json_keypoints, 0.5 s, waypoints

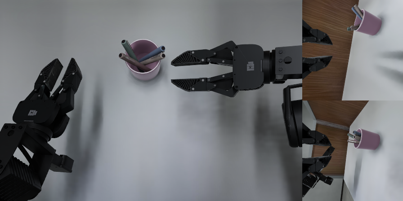R 419 -21 211, 5 91 -41, -99 0 -13, 30. L 445 215 195, 88 -11 -47, 3 98 -18, 33. Camera 301 14 702, 14 4 -99, 0 -100 -4
{"right": {"points": [412.8, -130.2, 260.2, 444.0, -20.8, 214.7, 394.8, -20.7, 208.3]}, "left": {"points": [339.7, 227.8, 251.4, 445.5, 240.7, 190.3, 444.0, 188.4, 199.7]}}

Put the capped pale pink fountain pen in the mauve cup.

{"done": true}
